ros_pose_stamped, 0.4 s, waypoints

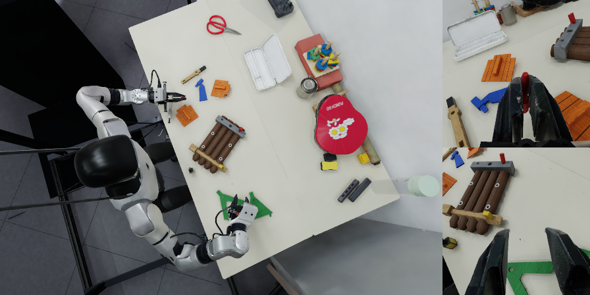R 300 -202 157, 40 72 -56, 76 -61 -23, 33. L 238 257 93, 93 -35 -13, -37 -89 -26, 6. Camera 240 -160 1040, 7 17 -98, 93 -37 0
right_pose: {position: {x: 0.2996, y: -0.2019, z: 0.1566}, orientation: {x: -0.819, y: -0.334, z: -0.366, w: 0.291}}
right_gripper: {position: 0.0333}
left_pose: {position: {x: 0.2383, y: 0.2572, z: 0.0925}, orientation: {x: 0.716, y: -0.231, z: 0.658, w: 0.029}}
left_gripper: {position: 0.0058}

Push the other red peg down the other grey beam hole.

right_pose: {position: {x: 0.3000, y: -0.0885, z: 0.2083}, orientation: {x: -0.878, y: -0.274, z: -0.127, w: 0.372}}
right_gripper: {position: 0.0345}
left_pose: {position: {x: 0.2423, y: 0.1777, z: 0.1238}, orientation: {x: 0.569, y: -0.410, z: 0.709, w: -0.068}}
left_gripper: {position: 0.0000}
